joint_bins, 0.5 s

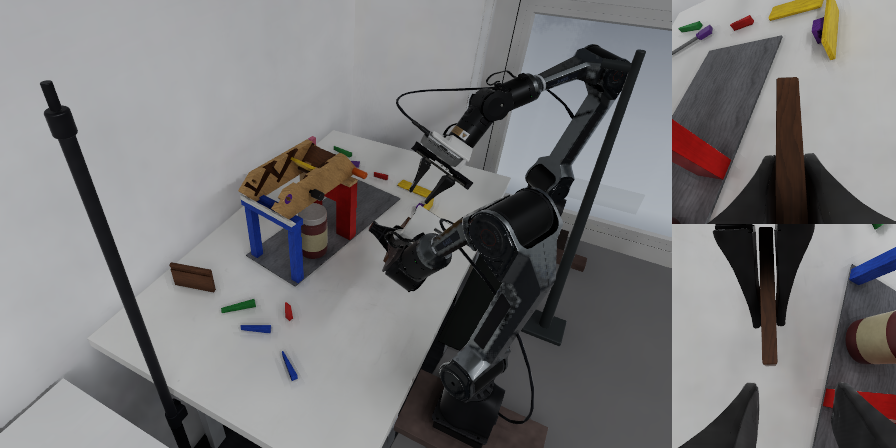R joints 46 74 -53 17 34 -70, 221 -22 194, 34 55 -76, 88 10 47, 33. L joints -24 84 -22 64 -44 -7, 234 49 118, 37 -81 -45, -88 -17 -44, 10. Camera -27 787 775, 38 -68 -63, -87 -49 0

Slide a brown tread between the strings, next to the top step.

132 137 127 136 124 124 92 129 128 128 129 128 128 0
